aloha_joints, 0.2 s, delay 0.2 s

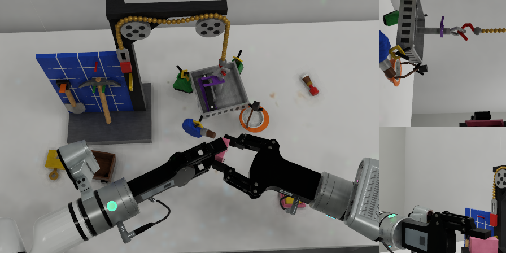R joints 14 100 36 56 1 58 -156, 309 -14 200, 44 90 0, 90 -44 0, 36. L joints -33 -97 5 -54 125 68 -93, 312 4 200, 40 -92 -1, 1 0 100, 43. Camera 102 53 794, 39 -2 -92, -6 -100 0
[-0.574, -1.697, 0.085, -0.947, 2.190, 1.192, -1.623, 0.70, 0.243, 1.749, 0.631, 0.973, 0.021, 1.010, -2.716, 0.59]

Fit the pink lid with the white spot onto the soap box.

[-0.575, -1.696, 0.085, -0.947, 2.188, 1.192, -1.622, 0.55, 0.247, 1.750, 0.631, 0.970, 0.021, 1.010, -2.713, 0.30]
